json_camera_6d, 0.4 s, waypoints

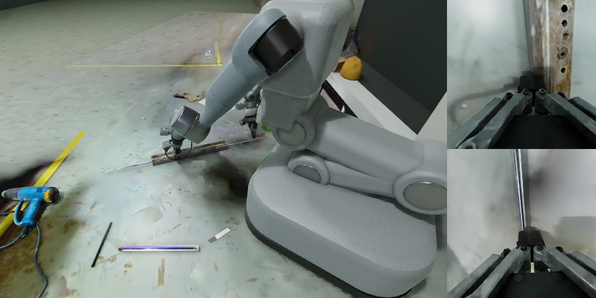R 193 -67 1432, 15 90 41, -29 -36 89, 0. L -267 59 1283, -19 67 71, -23 -74 64, 0. Camera 877, 0 -77 -63
{"right": {"position": [0.193, -0.067, 1.432], "rotation": [-0.945, 0.256, -0.204, -0.290, -0.360, 0.887], "gripper": 0.000}, "left": {"position": [-0.267, 0.059, 1.283], "rotation": [-0.955, 0.041, -0.295, -0.228, -0.737, 0.636], "gripper": 0.000}}

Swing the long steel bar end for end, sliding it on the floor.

{"right": {"position": [0.190, -0.071, 1.437], "rotation": [-0.950, 0.246, -0.190, -0.274, -0.376, 0.885], "gripper": 0.000}, "left": {"position": [-0.265, 0.060, 1.280], "rotation": [-0.957, 0.033, -0.289, -0.220, -0.732, 0.645], "gripper": 0.000}}
